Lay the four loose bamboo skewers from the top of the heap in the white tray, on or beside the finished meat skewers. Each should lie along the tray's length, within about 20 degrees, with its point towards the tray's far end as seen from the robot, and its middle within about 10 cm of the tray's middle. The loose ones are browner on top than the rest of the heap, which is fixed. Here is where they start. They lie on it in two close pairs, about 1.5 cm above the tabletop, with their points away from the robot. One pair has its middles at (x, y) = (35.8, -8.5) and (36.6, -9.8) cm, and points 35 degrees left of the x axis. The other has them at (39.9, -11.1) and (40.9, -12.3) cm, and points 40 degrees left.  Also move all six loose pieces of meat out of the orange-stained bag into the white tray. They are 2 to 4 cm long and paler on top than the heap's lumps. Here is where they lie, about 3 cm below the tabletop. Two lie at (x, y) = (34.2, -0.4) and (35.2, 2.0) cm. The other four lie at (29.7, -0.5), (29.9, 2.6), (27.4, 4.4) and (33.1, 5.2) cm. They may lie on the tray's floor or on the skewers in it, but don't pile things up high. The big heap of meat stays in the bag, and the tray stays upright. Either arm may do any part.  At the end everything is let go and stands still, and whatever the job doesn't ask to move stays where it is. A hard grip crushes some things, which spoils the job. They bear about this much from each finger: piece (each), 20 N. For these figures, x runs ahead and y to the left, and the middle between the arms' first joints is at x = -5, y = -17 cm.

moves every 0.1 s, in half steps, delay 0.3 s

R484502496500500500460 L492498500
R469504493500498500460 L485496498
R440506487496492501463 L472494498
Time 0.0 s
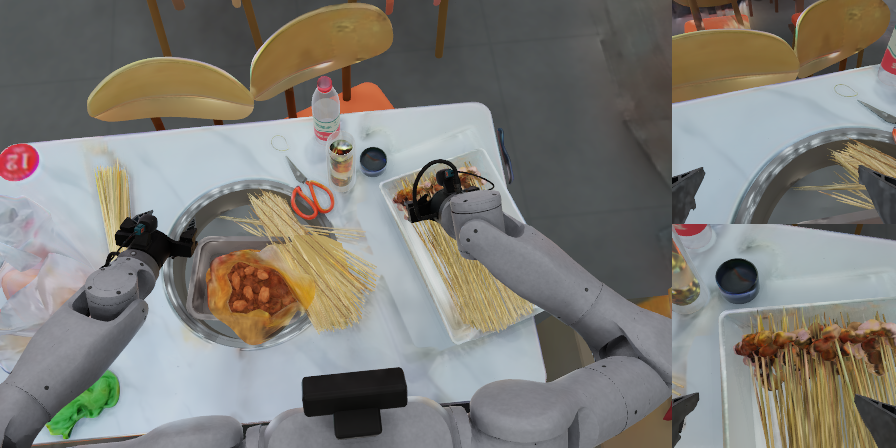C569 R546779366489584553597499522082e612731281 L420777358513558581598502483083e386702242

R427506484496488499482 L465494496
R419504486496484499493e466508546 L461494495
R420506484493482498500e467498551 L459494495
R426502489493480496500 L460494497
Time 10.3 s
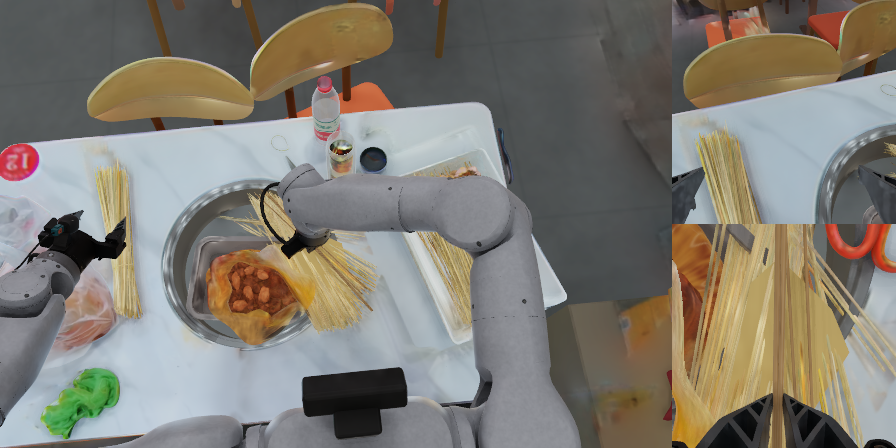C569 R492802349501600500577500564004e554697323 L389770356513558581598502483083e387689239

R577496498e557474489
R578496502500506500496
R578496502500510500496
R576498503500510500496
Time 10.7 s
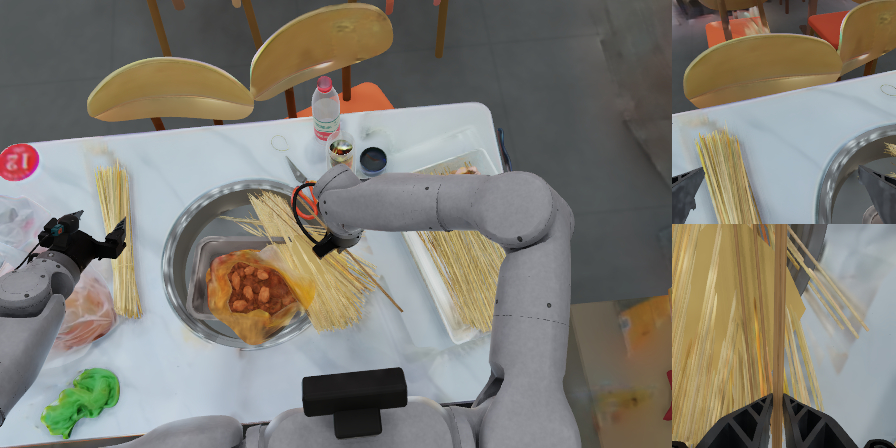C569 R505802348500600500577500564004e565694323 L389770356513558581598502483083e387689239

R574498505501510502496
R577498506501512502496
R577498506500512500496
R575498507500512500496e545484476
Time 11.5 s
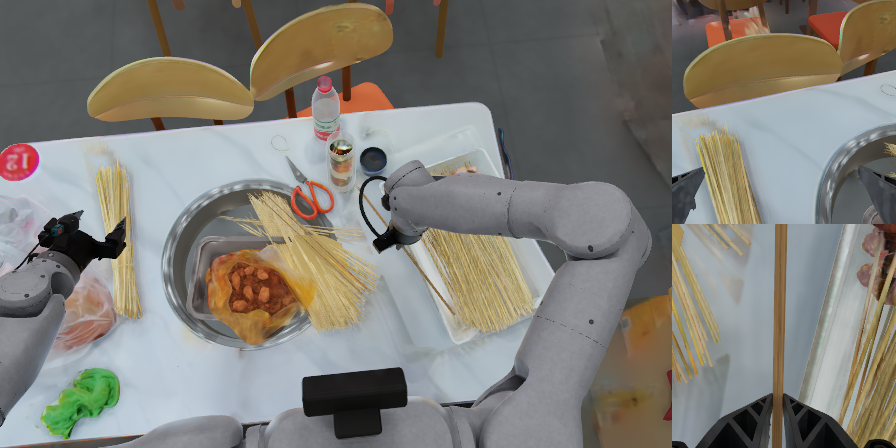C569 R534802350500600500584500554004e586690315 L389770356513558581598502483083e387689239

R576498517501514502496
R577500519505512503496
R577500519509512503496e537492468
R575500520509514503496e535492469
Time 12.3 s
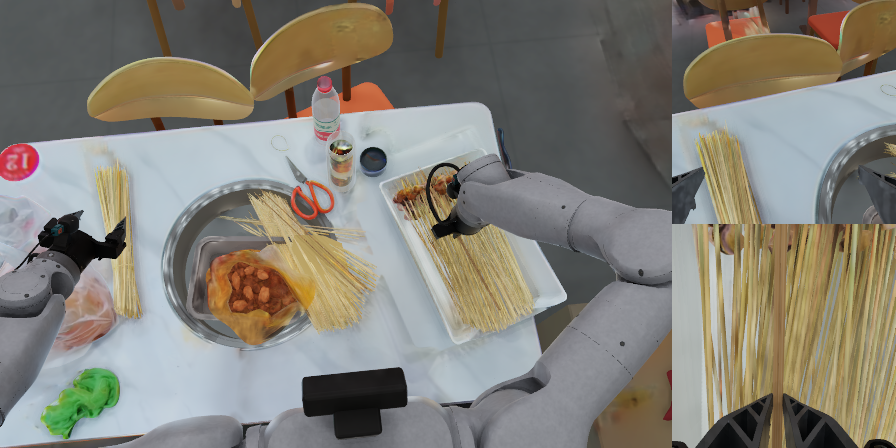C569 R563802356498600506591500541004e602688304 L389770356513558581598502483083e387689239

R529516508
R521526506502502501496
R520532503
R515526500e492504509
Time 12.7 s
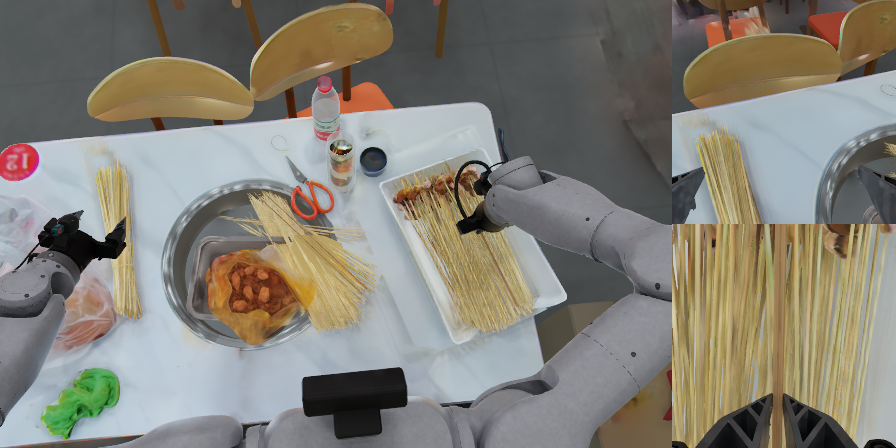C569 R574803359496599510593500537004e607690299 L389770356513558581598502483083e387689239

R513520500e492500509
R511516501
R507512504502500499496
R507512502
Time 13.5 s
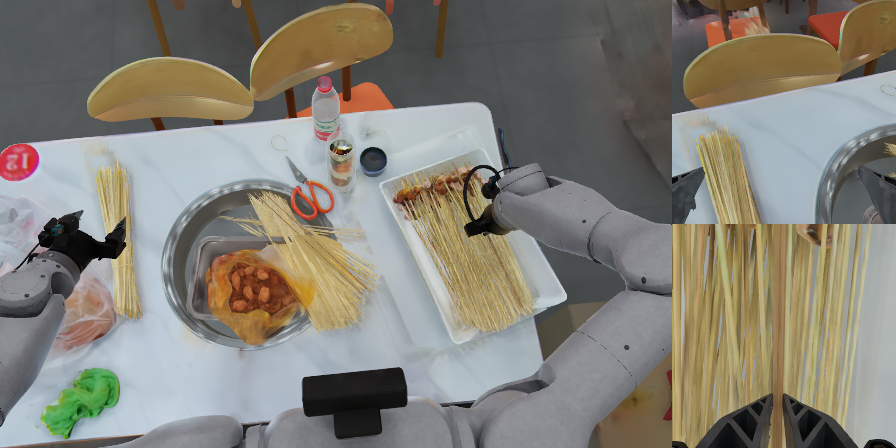C569 R579811360495599512593500536004e606693301 L389770356513558581598502483083e387689239

R502506499
hold
hold
hold
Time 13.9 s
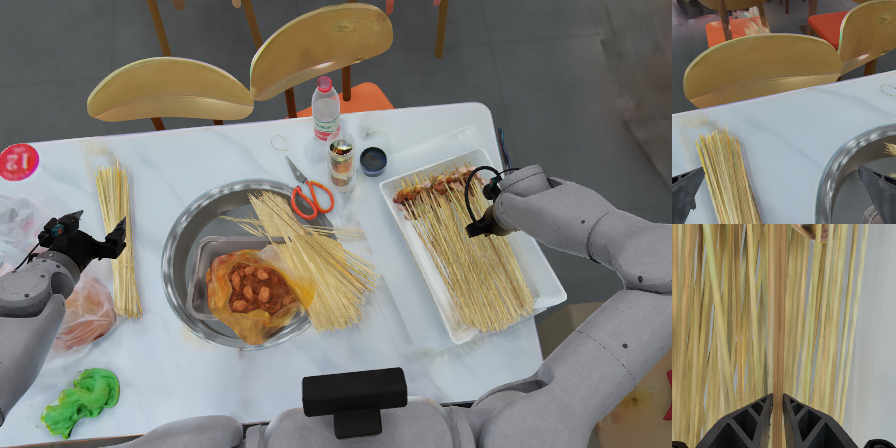C569 R580812360495599512593500536004e606693301 L389770356513558581598502483083e387689239

hold
R500492500500500500528
R499482498500500500528
R495464497502500501521
R493450496
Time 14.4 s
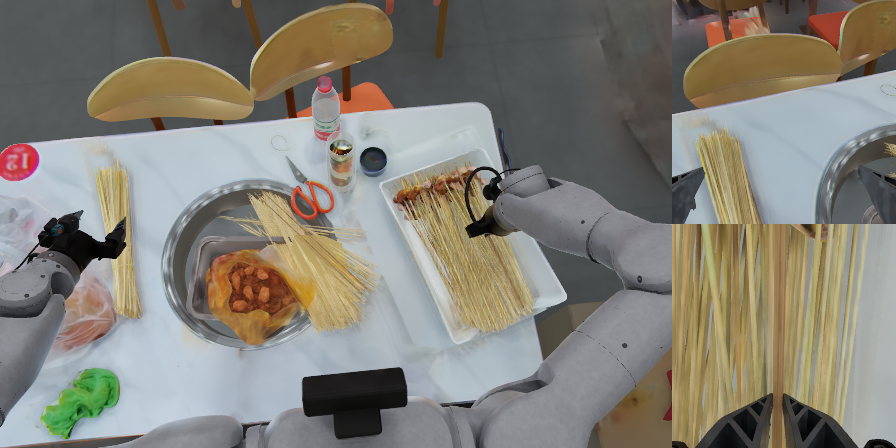C569 R580812360496599512593500536011e606693301 L389770356513558581598502483083e387689239

R480456497
R468466499
R448478499498496501500
R430482502498494501500
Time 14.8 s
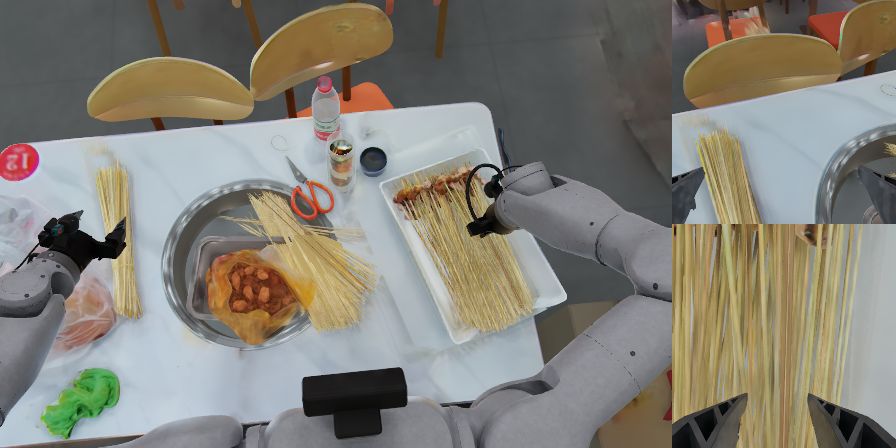C569 R579806359496599512593500536031e608691299 L389770356513558581598502483083e387689239

R421484502499492498500
R420492499498490499500
R418498499498488499500
R420500499498488499500
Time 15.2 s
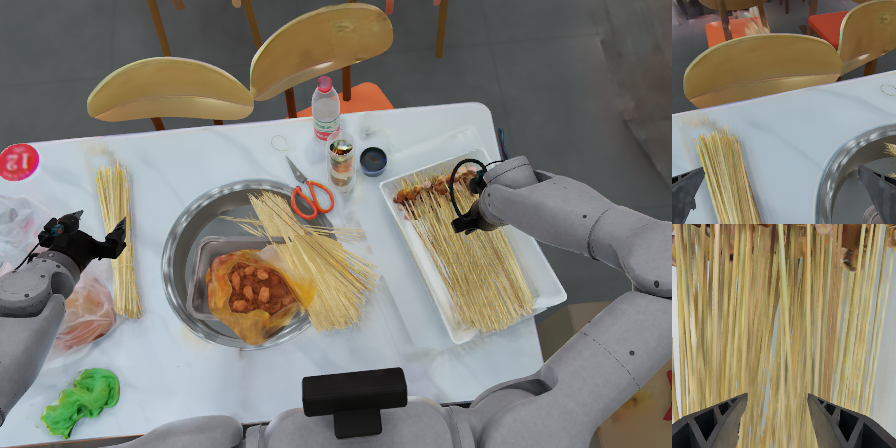C569 R567801359496599511593500538031e604688302 L389770356513558581598502483083e387689239

R420500499496488499500
R421500500496488499500
R423500502498488499500
R423500500498488499500
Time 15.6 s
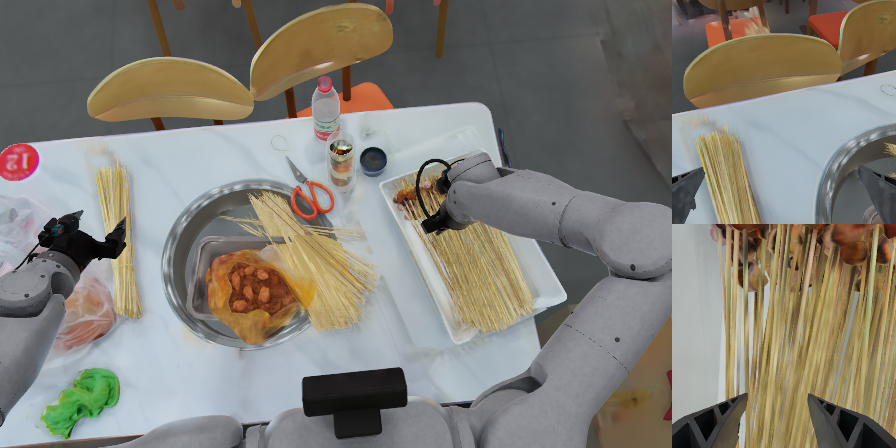C569 R554801359496599509590500543031e598687308 L389770356513558581598502483083e387689239

R423500500498488499500
R421498500498488499500
R421498500496488499500
R421500500496488499500
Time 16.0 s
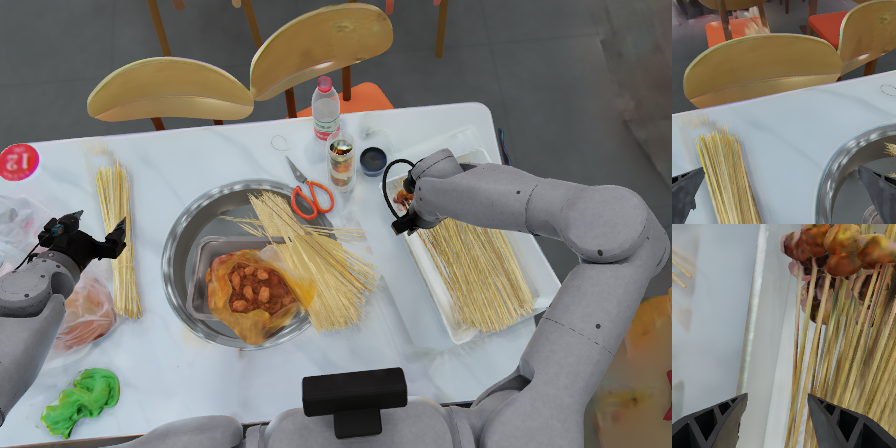C569 R537801359496600506586501551031e586688315 L389770356513558581598502483083e387689239

R421500500498488499500
R420500499498488499500e429500521
R420500499498488499500e426500518
R424500497497488497500
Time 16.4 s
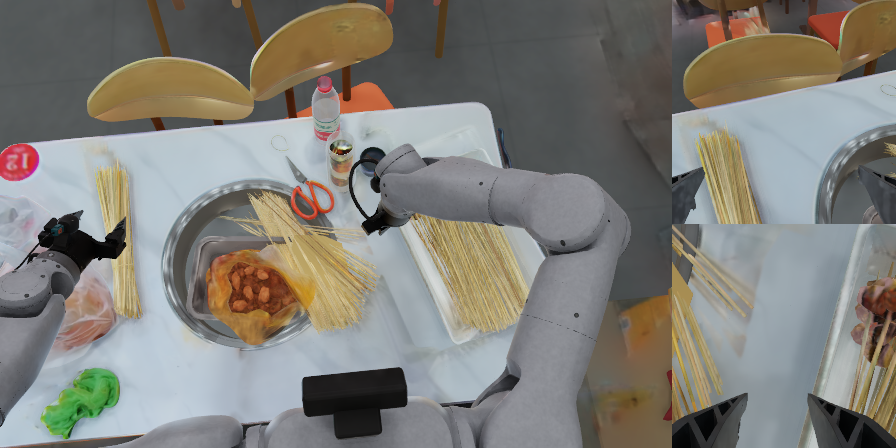C569 R524801359496600504583501556031e577689319 L389770356513558581598502483083e387689239

R422502498497488497500
R418504499496488499500
R420506497496488501500
R424520497498490501500
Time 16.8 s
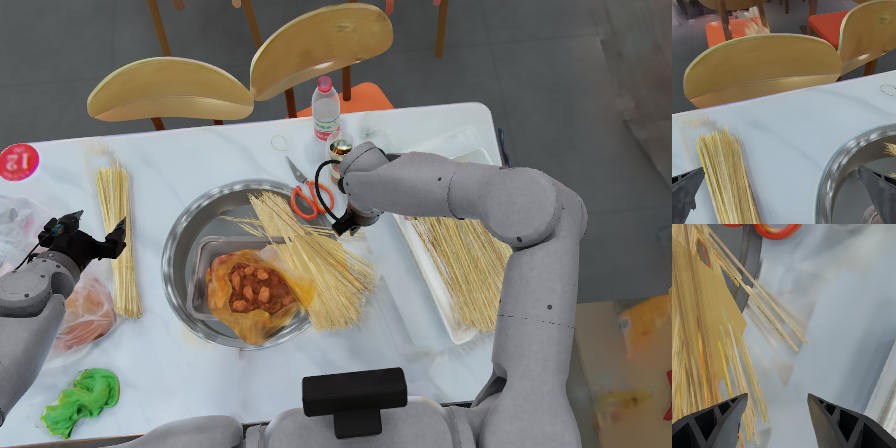C569 R508801360498600501578501563031e562690322 L389770356513558581598502483083e387689239

R430532496498492499500e422528498
R436536494498494499500e424530495
R460522497
R478526496
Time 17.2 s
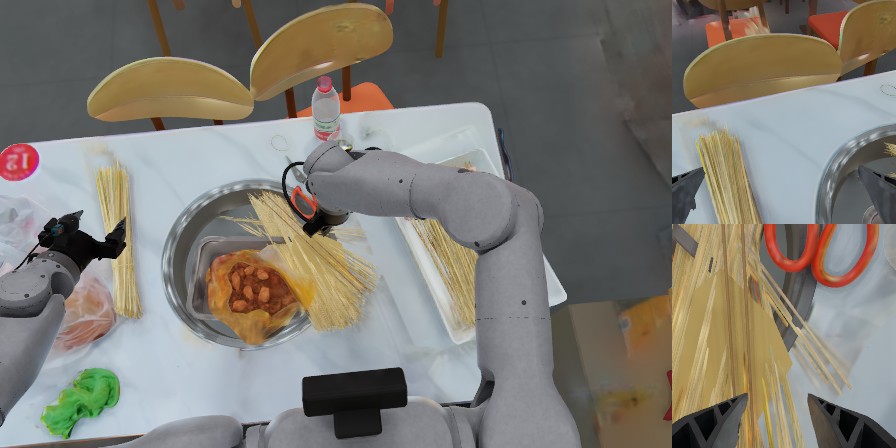C569 R495803360497600499574503567031e551695323 L389770356513558581598502483083e387689239

R491534497
R493536496
R493528496e473512493
R493522498498498501500e471504494
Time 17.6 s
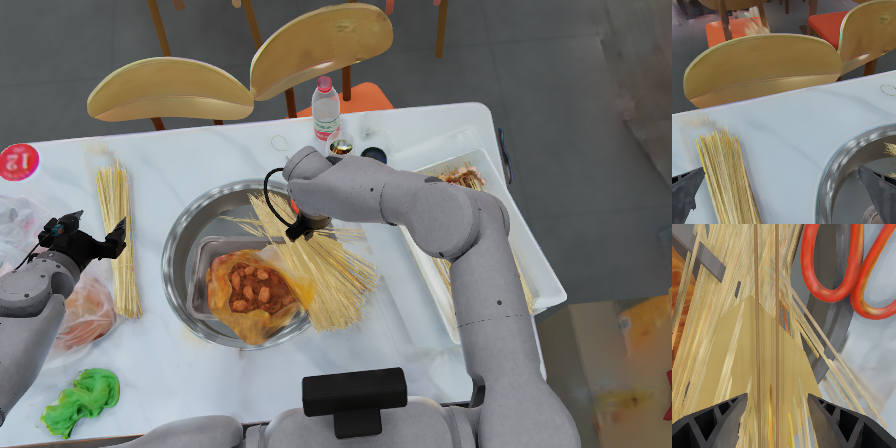C569 R488809360498600499573502569031e541699323 L389770356513558581598502483083e387689239

R496516501
R497512503
R497512497
R498512499
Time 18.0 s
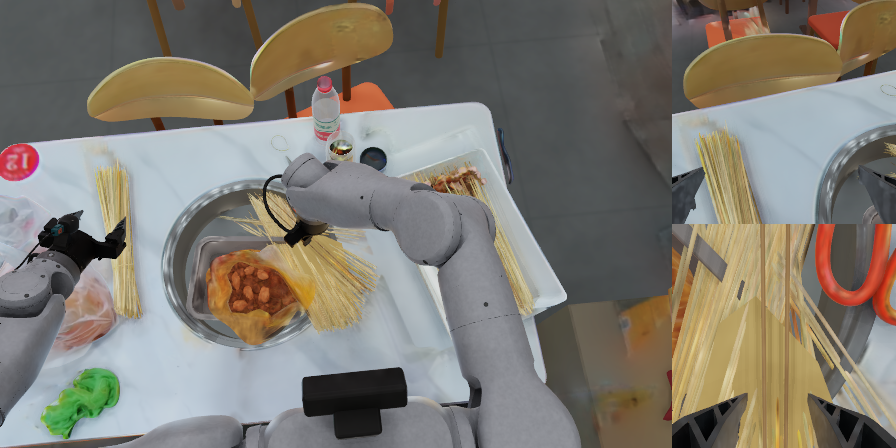C569 R487815359498600498572503569031e537703322 L389770356513558581598502483083e387689239

R498512499
R498512499e484502494
R498508499e482496495
hold
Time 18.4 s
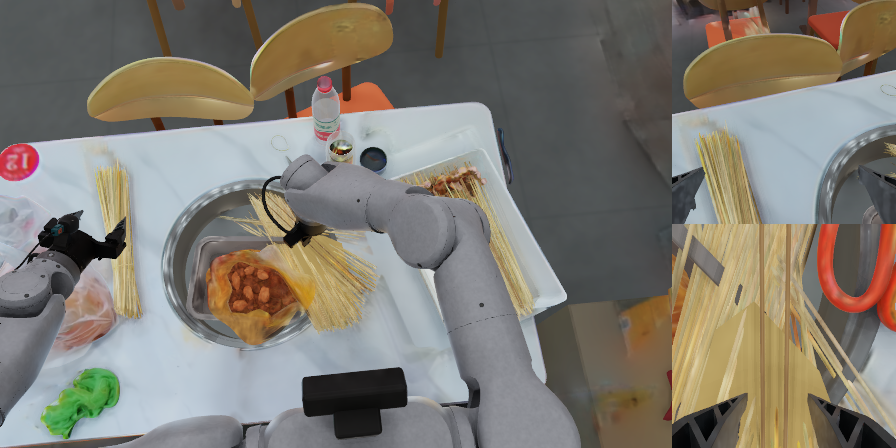C569 R486817359498600498572503569031e536704321 L389770356513558581598502483083e387689239

R499496502
hold
hold
hold
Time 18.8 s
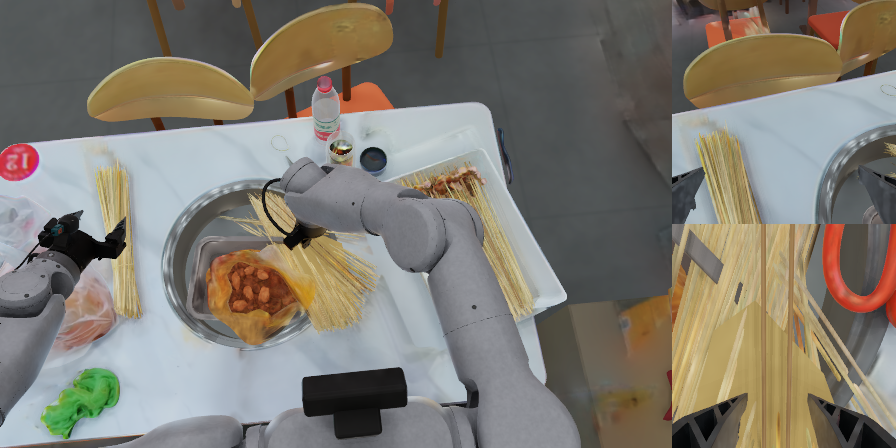C569 R486818359498600498572503569031e534704321 L389770356513558581598502483083e387689239

hold
R500510500
R498518501
R499522498
R499518496
R499514498
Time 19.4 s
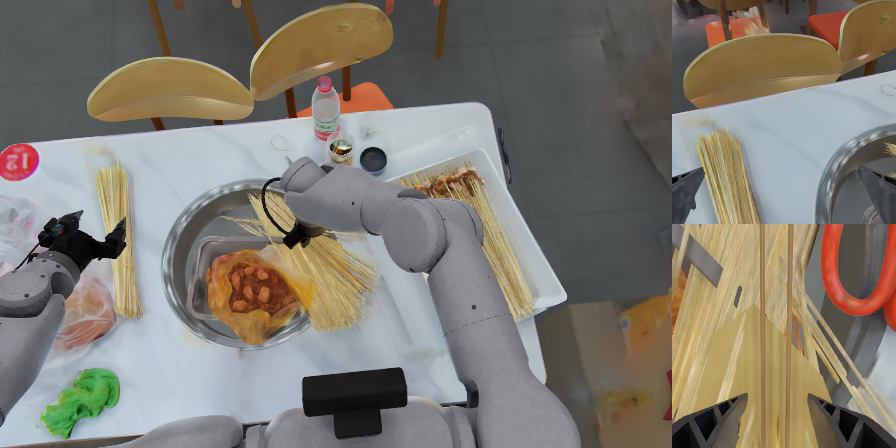C569 R486819359498600498572503569031e533705320 L389770356513558581598502483083e387689239

R499514498
R499514498
R499514498
R499510498
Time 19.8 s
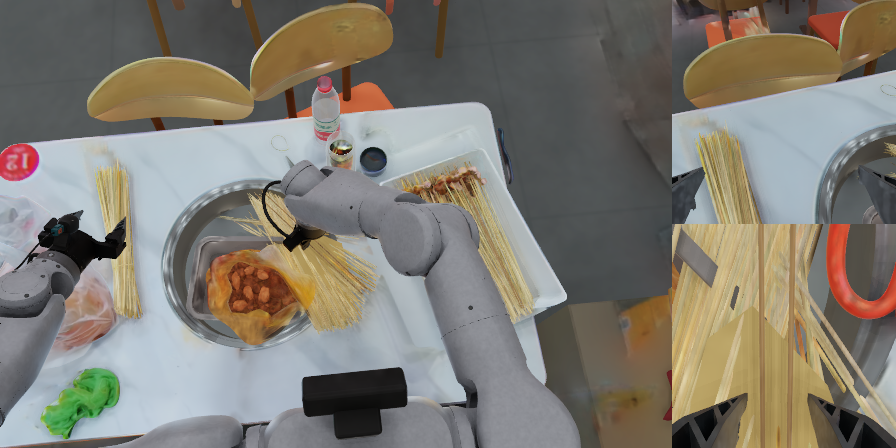C569 R486822359498600498572503569031e533708320 L389770356513558581598502483083e387689239

R499506498
R499504498
R501504498
R501504498
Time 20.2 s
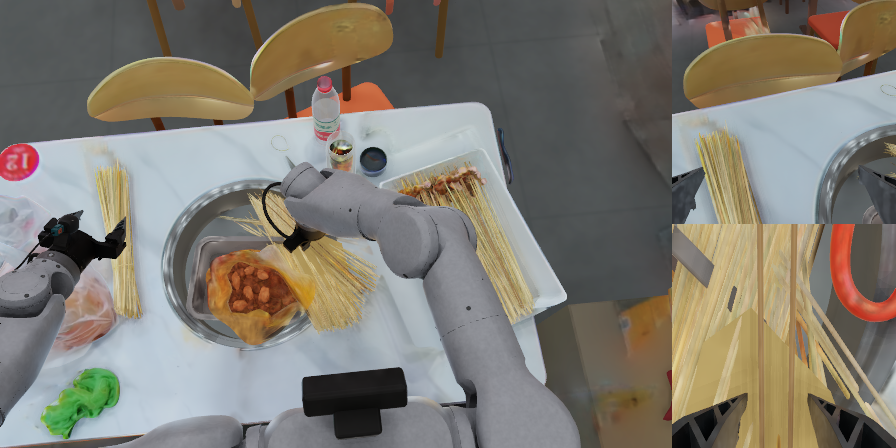C569 R485823359498600498572503569031e532709320 L389770356513558581598502483083e387689239

R501504498
R501504498
R501504498
R501504498
R501504498
R501504498
R501504498
R501504498
R501504496
R501504496500498500492
R501504498500498500492
R501504496500500500484
R498504492498500501484
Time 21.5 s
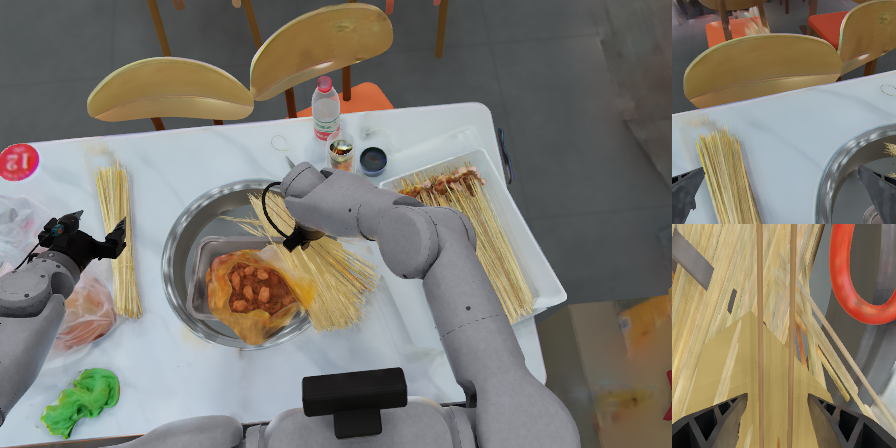C569 R486823359498600498572503570029e532709320 L389770356513558581598502483083e387689239

R500500500500500500487
R500500500500500500491
R499500498500500500493
hold
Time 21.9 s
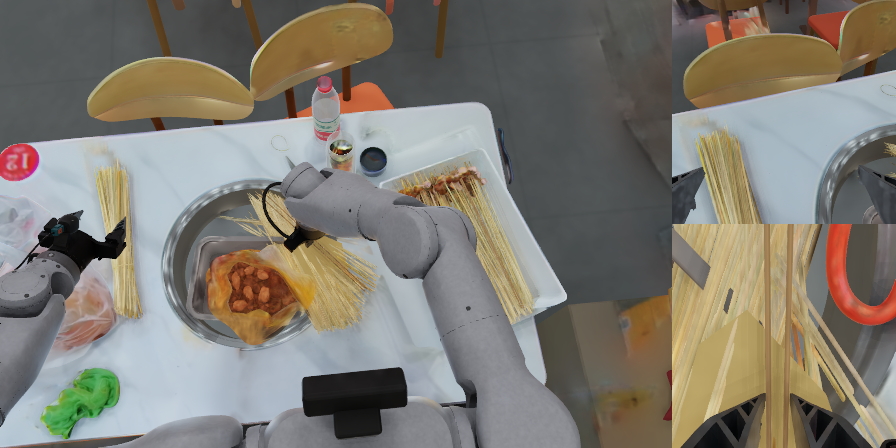C569 R486823360498600499571502570008e532709320 L389770356513558581598502483083e387689239

hold
R499486498
R499474498
R499446504
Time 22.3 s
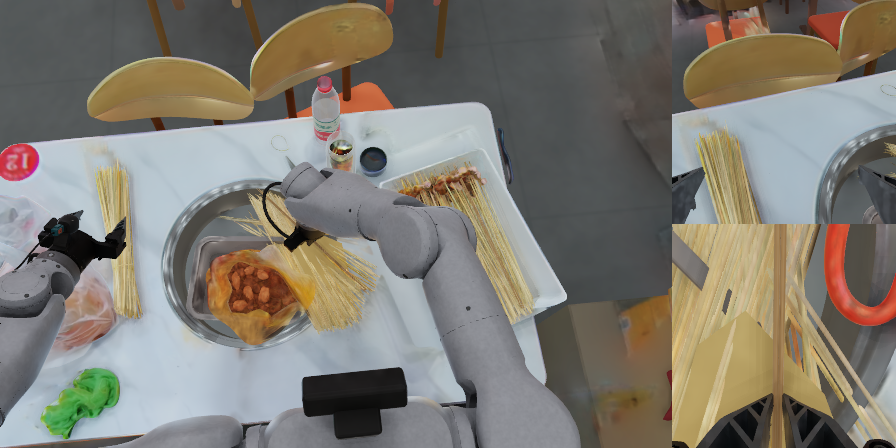C569 R486823360498600499571502570004e532708320 L389770356513558581598502483083e387689239

R502426506
R514412504
R527408498504500499496
R521440502
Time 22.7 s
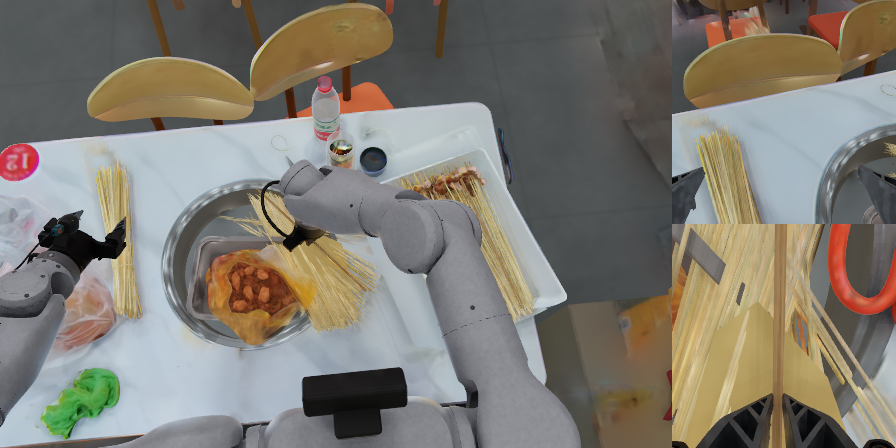C569 R486815358498600498571502570004e534701321 L389770356513558581598502483083e387689239

R506472507
R501494504
R499496502
R499496502
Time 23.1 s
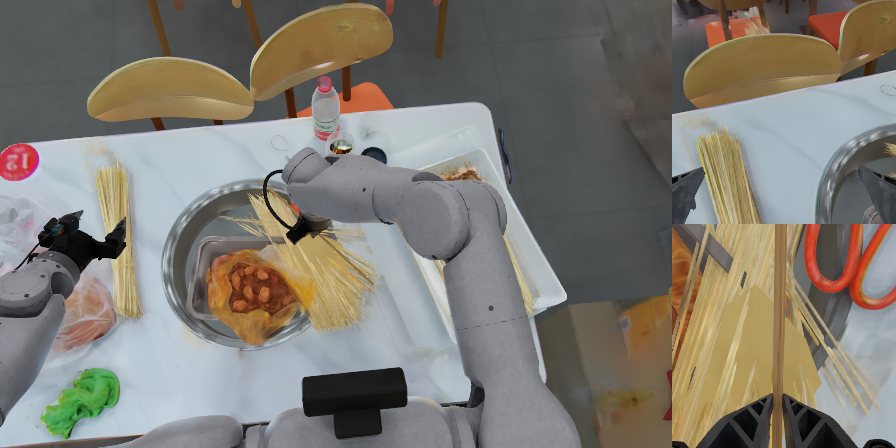C569 R489804358499600500571501570004e538691321 L389770356513558581598502483083e387689239

R499496502
hold
hold
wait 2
R528494490
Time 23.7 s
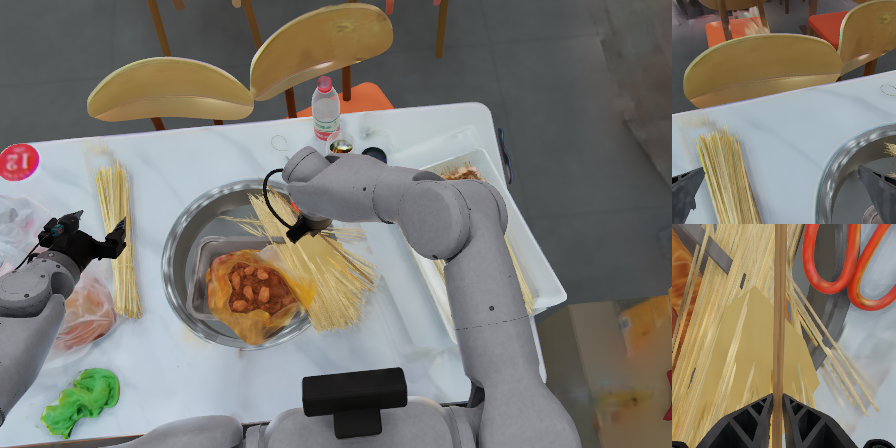C569 R489804358499600500571501570004e540689321 L389770356513558581598502483083e387689239

R554488480
R565486481
R568490482
R571494479
R575496478
R576498482499504498496
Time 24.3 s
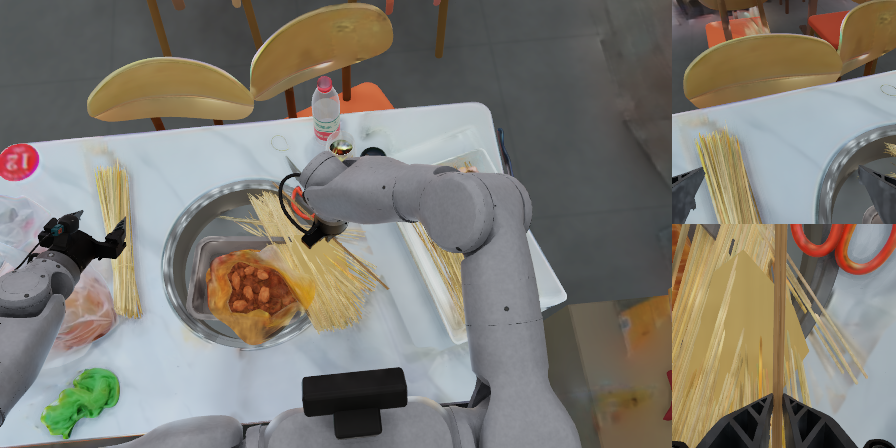C569 R498802354498600500571501570004e546684321 L389770356513558581598502483083e387689239

R577498484499506498496
R577498484502508499496
R578498487500512500496
R579500491499514498496
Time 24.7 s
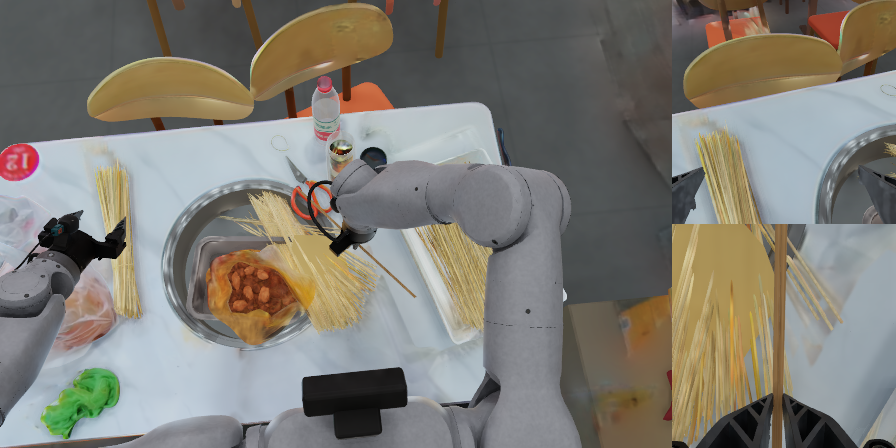C569 R512801350499600500572501569004e556679320 L389770356513558581598502483083e387689239

R577500494500514500496
R578500496500514500496e566498485
R579500500500516500496e568502482
R577502500500518500496
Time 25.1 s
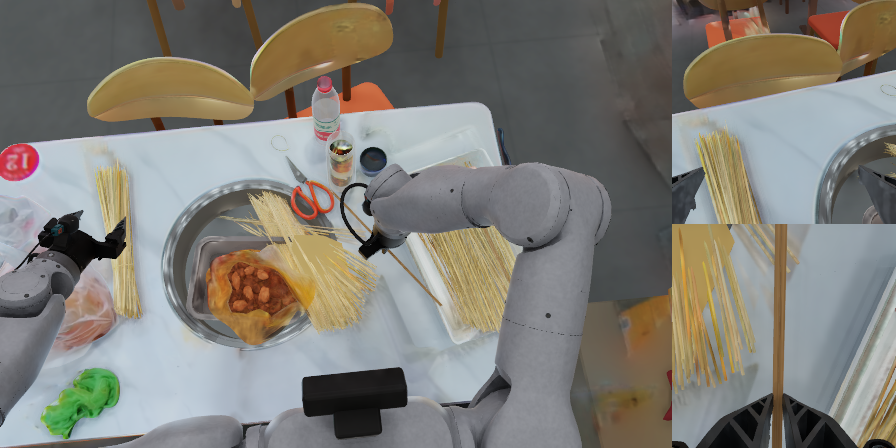C569 R526801348500600500577500564004e567676318 L389770356513558581598502483083e387689239

R576502505500518500496
R576502511500516500496
R575500513501516502496
R576500517505516503496e560510472
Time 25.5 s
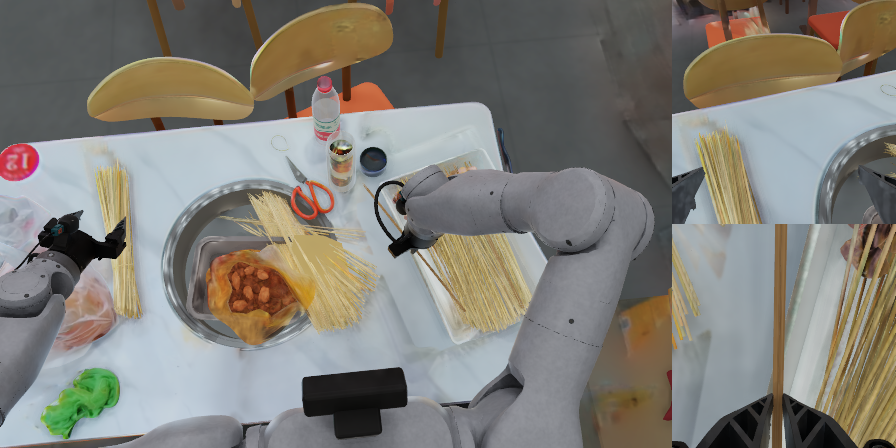C569 R543801348500600500584500554004e580676314 L389770356513558581598502483083e387689239

R577502519507518504496e566514468
R577504519507518504496
R577506519509514503496
R575510520509512503496
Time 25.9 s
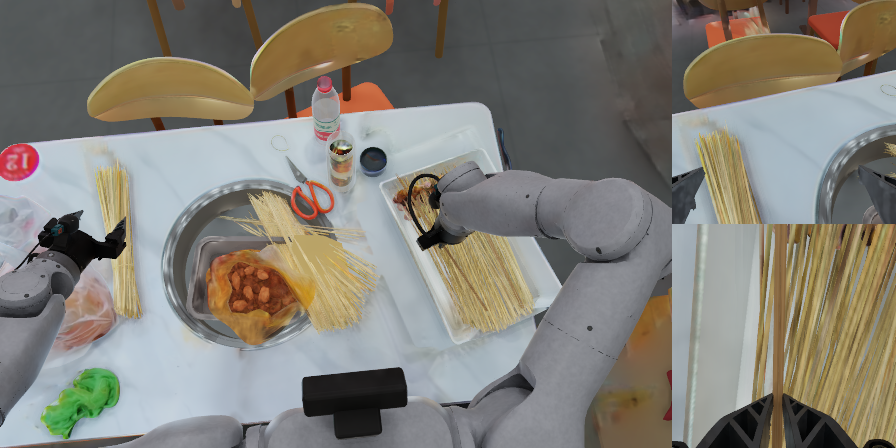C569 R557802350498600503589500545004e589677310 L389770356513558581598502483083e387689239

R567512516507510504496
R547508511505506503496e531516478
R531518507e520520490
R520528504502502501496
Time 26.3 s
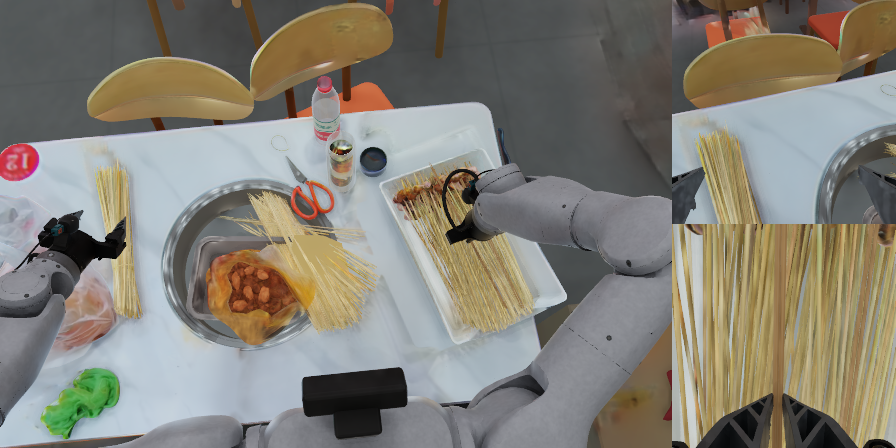C569 R569803354496600508592500539004e597679305 L389770356513558581598502483083e387689239

R517532501
R515528500
R513522502
R509518502
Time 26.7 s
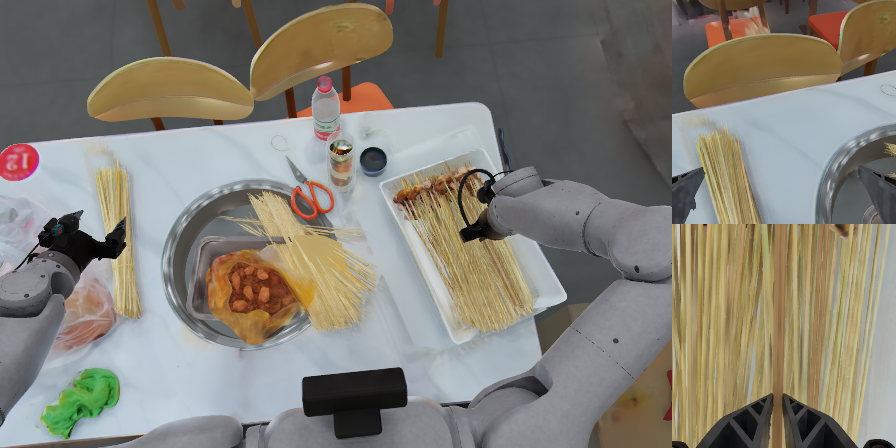C569 R576807356495599511593500537004e601682303 L389770356513558581598502483083e387689239

R506514500502500499496
R504512501
R506512500
R506512500
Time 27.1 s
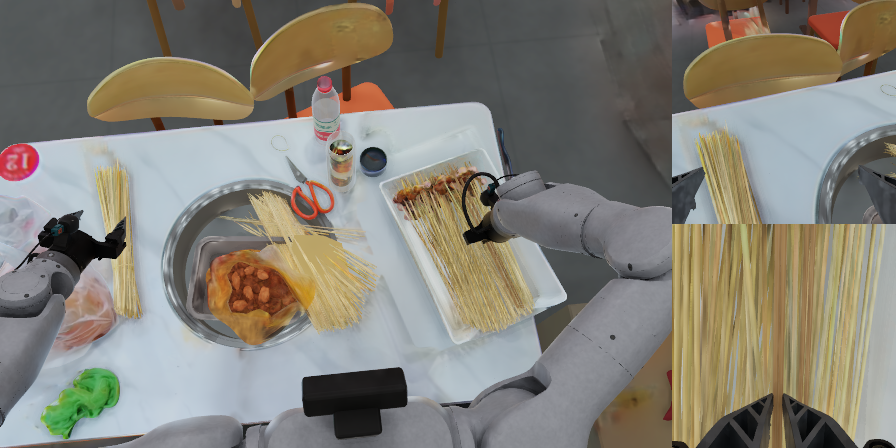C569 R578810356495599512593500536004e601685304 L389770356513558581598502483083e387689239

R507512502
R504508501
R501504502
R498502501
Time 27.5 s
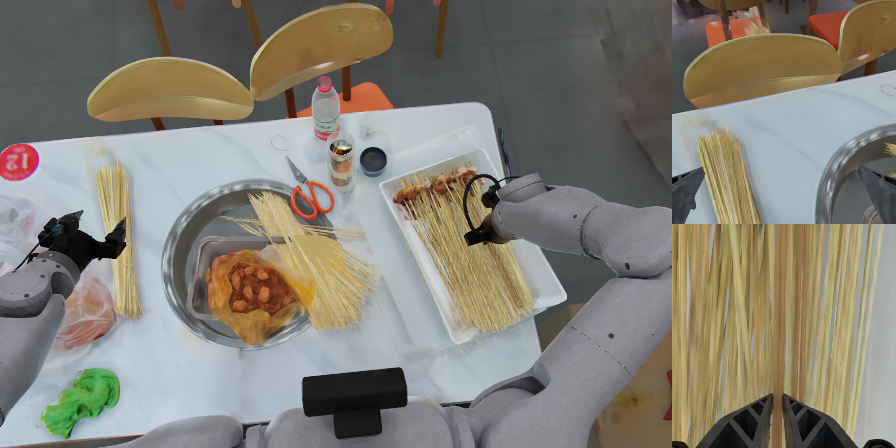C569 R579812356496599512593500536004e601686305 L389770356513558581598502483083e387689239

hold
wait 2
R499492498501500502529
R501484498501500502529
R500466494500500500522
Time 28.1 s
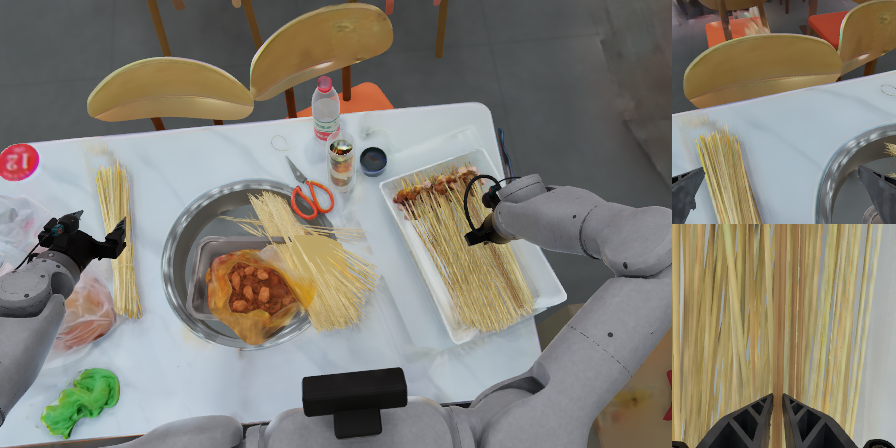C569 R579813356496599512593500536004e601686304 L389770356513558581598502483083e387689239

R498452492500500500505
R474452491
R457460488
R439476483
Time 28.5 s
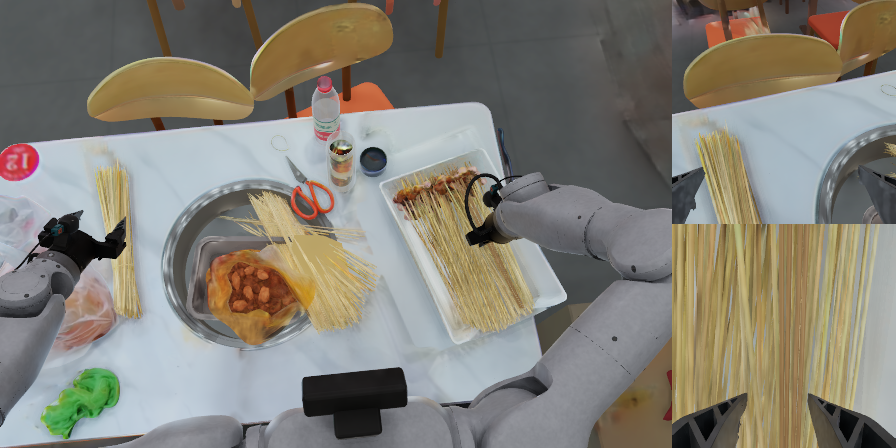C569 R578807355495599512593500537032e602683303 L389770356513558581598502483083e387689239

R429484486
R426490482e491502511
R426494482e489508514
R423500479501498502500
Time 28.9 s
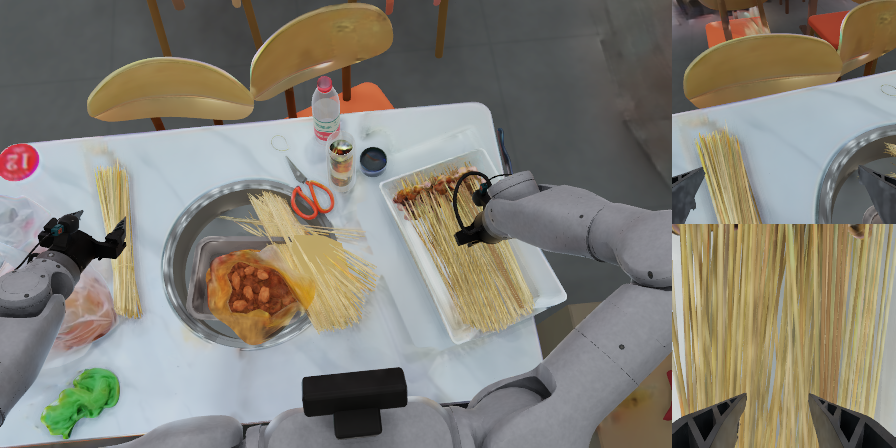C569 R568802352495599512594500535032e602680302 L389770356513558581598502483083e387689239

R425502480
R425502478501496502500
R425502480
R425502478
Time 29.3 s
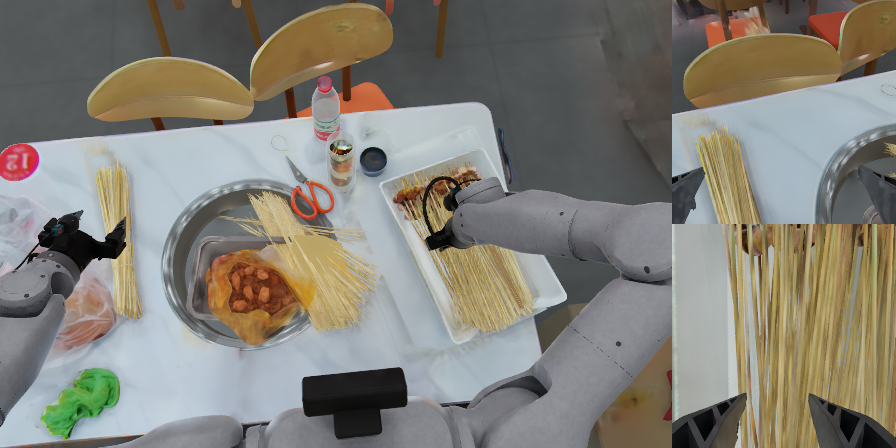C569 R554801350495599513593500536032e598680305 L389770356513558581598502483083e387689239

R425502480502496499500
R425502480e469516524
R427502478e469520524
R424502477499496502500
